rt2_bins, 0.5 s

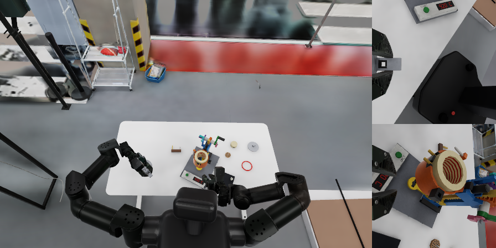R 346 -105 171, 67 20 -71, 12 -98 -16, 24. L 360 255 148, -22 -42 -88, -62 76 -21, 22. Camera -109 45 1399, 56 -1 -83, 2 -100 2

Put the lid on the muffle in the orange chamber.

0 128 128 128 128 128 128 191 134 87 158 105 152 142 255
